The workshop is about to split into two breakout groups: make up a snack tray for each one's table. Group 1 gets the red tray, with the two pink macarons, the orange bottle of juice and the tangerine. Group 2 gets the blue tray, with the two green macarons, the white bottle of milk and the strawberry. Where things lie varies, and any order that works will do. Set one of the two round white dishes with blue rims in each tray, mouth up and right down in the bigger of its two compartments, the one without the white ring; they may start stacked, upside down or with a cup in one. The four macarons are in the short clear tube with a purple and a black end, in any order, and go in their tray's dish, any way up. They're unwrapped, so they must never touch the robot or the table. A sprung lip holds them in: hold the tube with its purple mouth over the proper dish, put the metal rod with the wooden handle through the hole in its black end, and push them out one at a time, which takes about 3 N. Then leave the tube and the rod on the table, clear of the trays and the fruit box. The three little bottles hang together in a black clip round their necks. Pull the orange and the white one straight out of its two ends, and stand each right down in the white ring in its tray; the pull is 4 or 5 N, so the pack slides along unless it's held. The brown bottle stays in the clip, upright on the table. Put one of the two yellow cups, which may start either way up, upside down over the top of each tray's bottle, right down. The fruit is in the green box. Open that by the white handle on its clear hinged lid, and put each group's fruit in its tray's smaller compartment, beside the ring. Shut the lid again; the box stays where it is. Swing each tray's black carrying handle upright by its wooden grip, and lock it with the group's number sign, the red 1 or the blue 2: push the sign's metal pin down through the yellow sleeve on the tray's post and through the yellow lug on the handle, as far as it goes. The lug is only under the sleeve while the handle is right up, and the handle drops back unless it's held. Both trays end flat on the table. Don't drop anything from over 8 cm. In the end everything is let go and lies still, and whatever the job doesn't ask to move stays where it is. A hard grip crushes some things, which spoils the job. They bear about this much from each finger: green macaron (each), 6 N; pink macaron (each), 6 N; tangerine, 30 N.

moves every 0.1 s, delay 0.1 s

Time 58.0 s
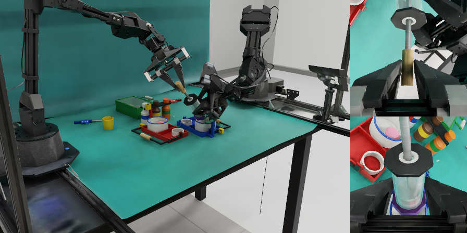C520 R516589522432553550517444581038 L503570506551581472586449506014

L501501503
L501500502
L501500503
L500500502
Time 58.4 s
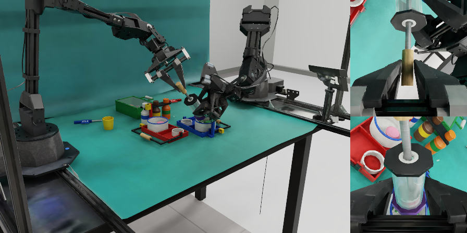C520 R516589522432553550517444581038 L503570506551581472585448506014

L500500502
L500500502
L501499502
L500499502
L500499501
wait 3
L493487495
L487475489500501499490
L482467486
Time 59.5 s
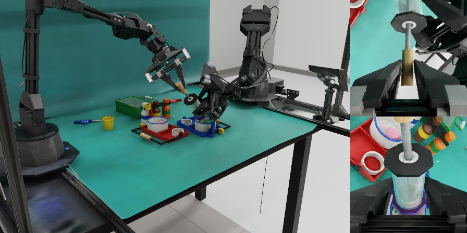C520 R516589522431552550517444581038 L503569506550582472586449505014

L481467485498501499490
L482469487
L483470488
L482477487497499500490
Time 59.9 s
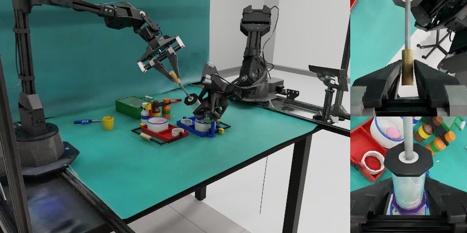C520 R516589521431552550516444581038 L497559501550581470586449504014

L482482486496500501490
L474489492497499501490
L467493498
L453494503
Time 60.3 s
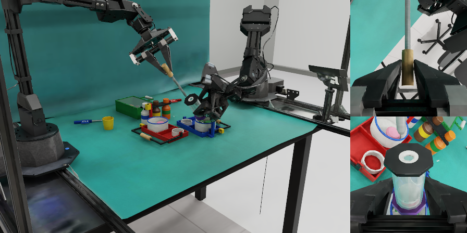C520 R517589521431553550516444581038 L489553498549581468586450504014

L444495505500499501490
L438497502
L438498498
R487487490497500500490 L441500494
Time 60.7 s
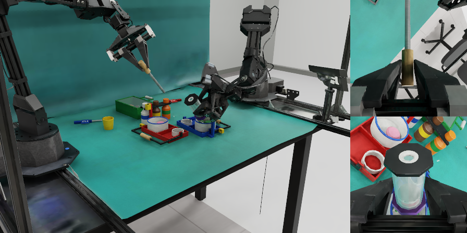C520 R517589521431553550516444581038 L469551500549582469586450504014

R474474480495500501490 L444500491
R452477485497500500490 L457501492497499500490
R436489494502501500490 L468502493497499500490
R428504505505501499490 L484503494497499500490
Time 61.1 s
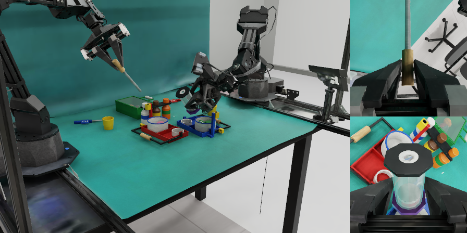C520 R503581516431555547515448584038 L453551499549581469586450504014

R424510512505501500490 L493503495
R435516515504500500490 L498502496
R445521517504500500490 L499502497
R466520510502499501490 L499503497
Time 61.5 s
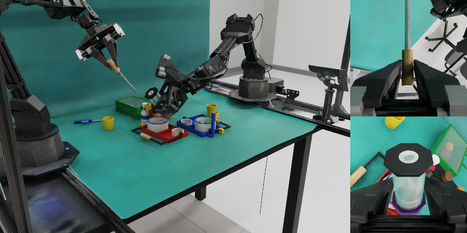C520 R479585522433553551517444581038 L452551498549581468586450505014

R483516502 L500502498
R495509496 L502507501498500500490
R499506496 L504512504497500500490
R499503496 L506513506
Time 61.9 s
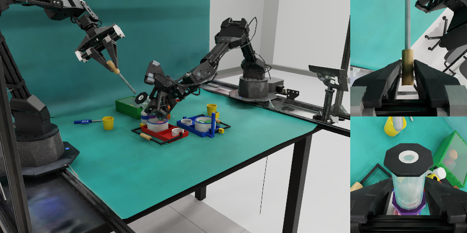C520 R475588523432553551516443581038 L452552498549581467586450506014

R500503496 L507512506
R500503497 L507508504500500499490
R500503497 L507506503502501499490
R501501497 L506504501
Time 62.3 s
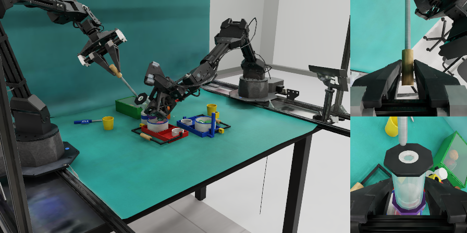C520 R475589523432553551516443581038 L453555501550580468586449507014

R501500498 L505503500
L503503499
L502502499
L502502499
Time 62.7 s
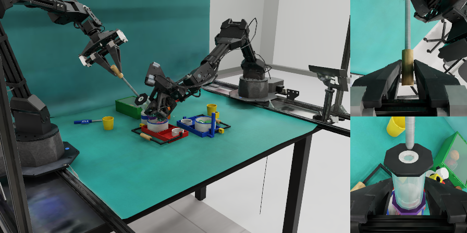C520 R475589522431552550516443581038 L454555501550581468586449506014

L502502499
L502502499
hold
hold
hold
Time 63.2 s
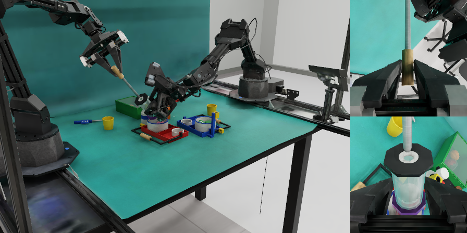C520 R475589522431552550516443581038 L454556501550581468586449506014

hold
L501503500
L501505501501499500490
L502508502
L503509503499499500490
L503505503500500500490
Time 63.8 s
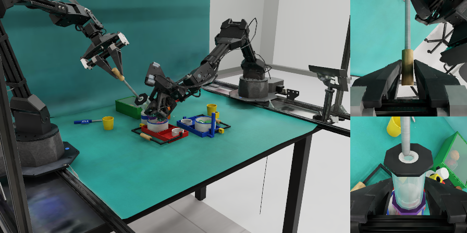C520 R475589522431553550516443581038 L455558501550581469586449506014

L502502503
L501501501
hold
hold
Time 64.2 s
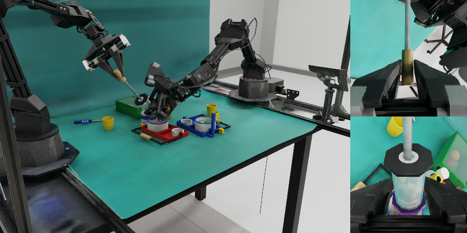C520 R475589522431552550516443581038 L456559502550580469586449506014

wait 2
L503507504
L507515507499500501490
L509519509
L508518509
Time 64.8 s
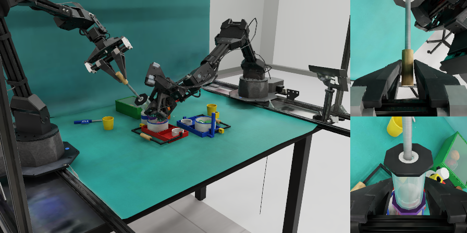C520 R475589522431552550516443581038 L458563504550581468586449506014

L508515511501500500490
L509513512
L509512511
L508512510
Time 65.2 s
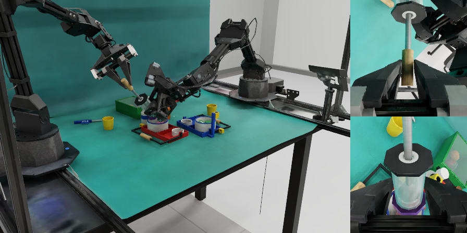C520 R475589522431552550516443581038 L461568506550581468586450506014

L506511509
L506510508
L505508507
L504507505502500499490
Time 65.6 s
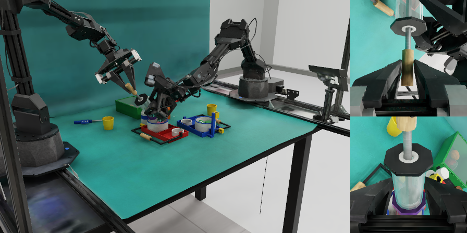C520 R475589522431553550516443581038 L463572509550581468586449507014

L502504504
L501502503
hold
hold
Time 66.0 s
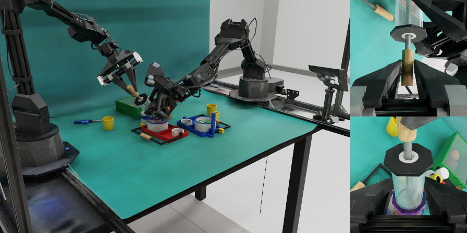C520 R475589522431552551516443581038 L464573509550581468586449506014

hold
L494484496502500499490
L489470491504500498490
L483461487504500498490
L481458488503499498490
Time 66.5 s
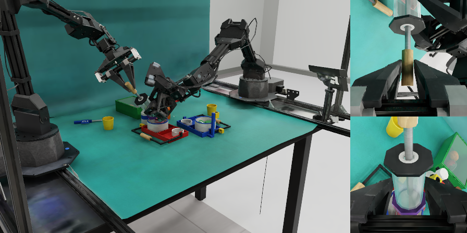C520 R475589522431552551516443581038 L461567507550581470586448503014

L479461486500499499490
L478465485499499500490
L482466491501499499490
L487465497504499499490
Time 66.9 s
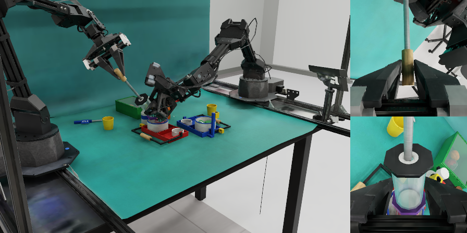C520 R475589522431552550516443581038 L454556501551580468585448503014

L495458504512501499490
L502451508519503499490
L512450500524508499490
L521453490526513499490
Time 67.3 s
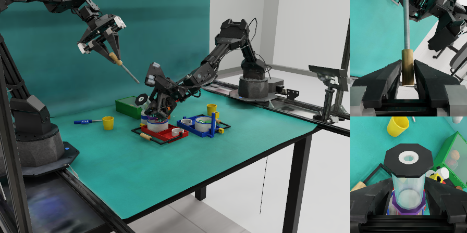C520 R475589522431552550516443581038 L454544502550584479585447493014

L535471474525519497490
L545486464523523495490
L548500455519525493490
L546509449516526492490
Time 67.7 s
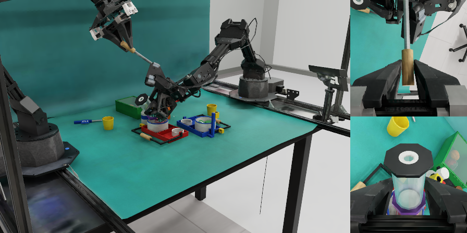C520 R475589522431552550516443581038 L468537490551586491574451454014

L541520445513526492490
L538526444512525491490
L532536446510522490490
L528542448509519489490
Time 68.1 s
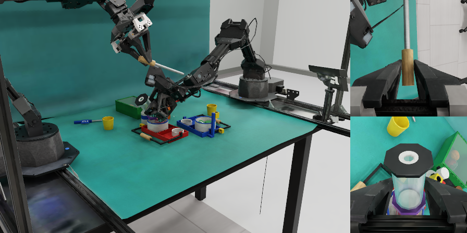C520 R475589522431552550516443581038 L480545473555582486553453430014

R510477502499499497490 L521552453508515489490
R520453504498498493490 L515559457507512489490
R542451503499494483490 L504562464509509490490
R561462498501489473490 L496563468511508490490
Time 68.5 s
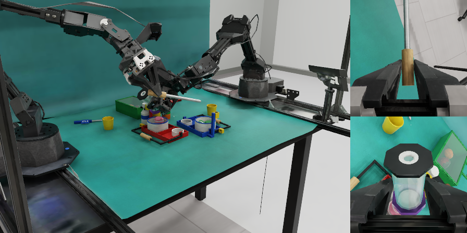C520 R480579524436559549509442581038 L486567454564575483530456415014

R575480497504484467490 L486563476515507491490
R580487499504482465490 L480562483518506492490
R581494503503481466490 L480560498523504495490
R580500506502480466490 L483558510526503497490
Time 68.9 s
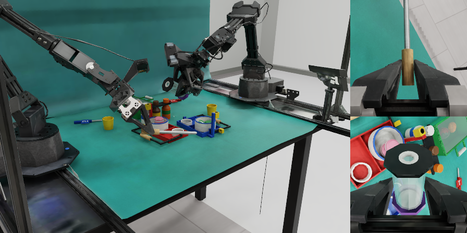C520 R505573524456580541467443575038 L480589447570571492517472405014

R580509508501479466490 L491553524525501501490
R580515508500479467490 L497548534523499504490
R579520511499480469490 L502538531516498503490
R579524513498480469490 L503531524509498502490
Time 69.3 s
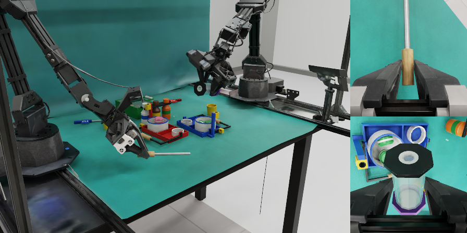C520 R530577527481592534430463561038 L478606456568572511516500401014

R577531516499482470490 L499524514504499501490
R576538517500483470490 L495521507
R562550511498487476490 L499513503500500499490
R549558505497491481490 L505506501500500497490
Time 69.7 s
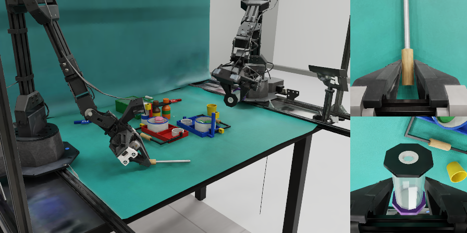C520 R554589531506595530411491544038 L478613459568572514517503401014

R529553500496495489490 L505501502
R515548499498498495490 L503500502
R508537500 L502499502
R506530502 L502499502
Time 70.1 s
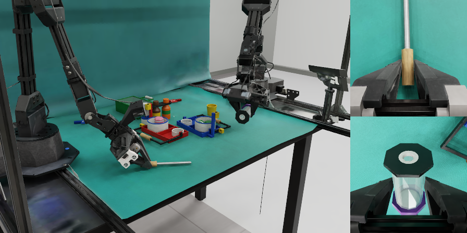C520 R559603530511596524409500541038 L479613459569571514516503401014

R507523502501499498490 L502499502
R506520501500499498490 L502499502
R506515501 L501500502
R507512503
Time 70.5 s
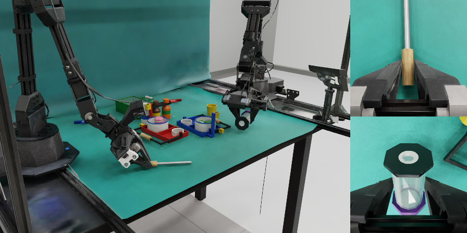C520 R559607529510597522409500541038 L479613460569571514517503401014

R507510505503499498490
R507510505503499498490
R507510505503499497490
R507510505503499497490
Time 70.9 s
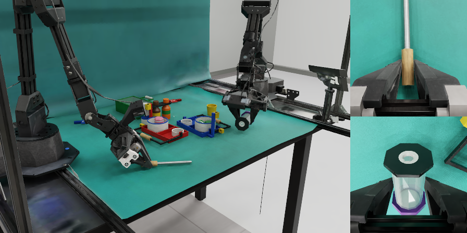C520 R559607529510597522409500541038 L479613460569571514517503402014

R505507503
R504504502
R503502502
R501501501
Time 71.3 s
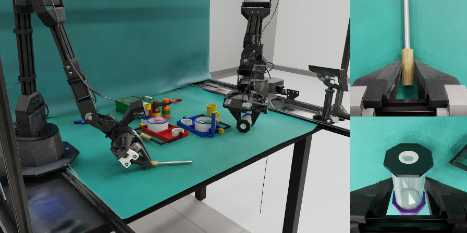C520 R560609530512596525408501540038 L479613460569571514517503402014

hold
hold
hold
R498496497498501501519 L505491499500500497517
R497492494496500501519 L509482499499500494517
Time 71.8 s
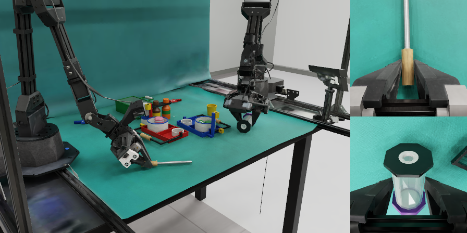C520 R560609530512596525408501540042 L479613460569571514517503402017

R497478493496500502512 L520465499500501491512
R497463492496501502500 L526453499500500491500
R499464497498501501500 L534458502503504499500
R500472503501501500500 L538469504504507506500
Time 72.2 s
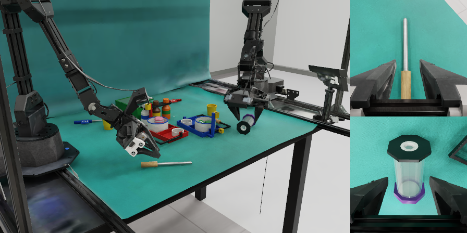C520 R560604529512596524408502540055 L486603460575565514516502401030

R500482502 L548479515507512510500
R499488498 L555484524509514509500
R498491495 L554486537511515509500
R497491494497501501500 L551485544513516509500
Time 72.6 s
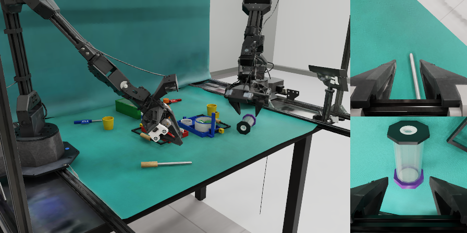C520 R561601532513595527408501540055 L503596466569572509500512401030

R497491494497501501500 L543483553515516510500
R497491494497501501500 L536484558515516510500
R498494495 L527484565515514511500
R498496497 L521483568514512511500
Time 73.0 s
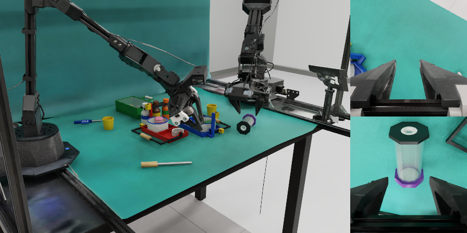C520 R561599530513596525408502540055 L518591488560579509476529407030

R498498499 L511483570514511511500
L506483571514510511500
L499483571513508512500
L493483571512508512500
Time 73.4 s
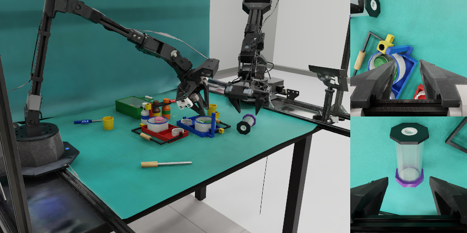C520 R561598530513596524409502540055 L521588513549586515459538417030

L487481571511507512500
L482482570510505513500
L476481568509504513500
L473480565509504513500
